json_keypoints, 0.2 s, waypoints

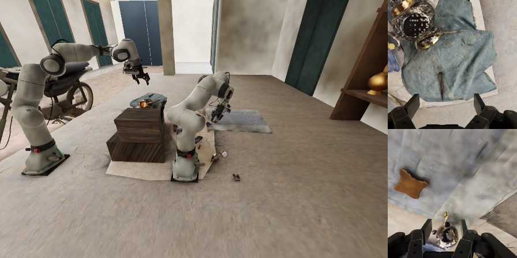R 588 -688 55, -31 41 -86, -81 -59 1, 51. L 537 -61 415, 29 -8 -95, 26 97 0, 88. Camera -814 -565 745, 87 5 -49, 5 -100 0
{"right": {"points": [624.6, -736.5, 158.6, 616.5, -666.4, 55.2, 558.8, -708.6, 55.8]}, "left": {"points": [502.5, -50.8, 529.4, 551.6, -8.5, 415.0, 523.4, -112.6, 415.2]}}

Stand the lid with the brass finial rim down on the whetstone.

{"right": {"points": [621.7, -732.7, 142.0, 614.5, -663.6, 37.9, 556.7, -705.4, 38.6]}, "left": {"points": [501.7, -50.9, 529.6, 550.7, -8.2, 415.2, 522.5, -112.2, 415.1]}}
